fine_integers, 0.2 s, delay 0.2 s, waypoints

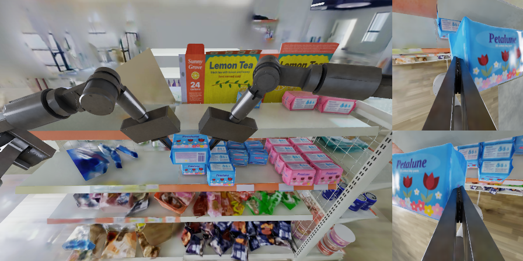R 527 -52 348, 29 36 -88, 13 -93 -34, 0. L 529 95 351, 31 -36 -88, -9 -93 35, 0. Base. Head 0 33. Camera 55 0 733, 84 0 -55, 0 -100 0
52720,-5220,34799,-27397,-1019,-4468,0,52857,9501,35111,27355,-499,4578,0,0,0,0,4,5769

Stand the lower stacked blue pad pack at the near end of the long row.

53065,-5300,29623,-27353,-1020,-4170,0,53124,9445,29936,27376,-473,4381,0,43,-20,-5,0,5685
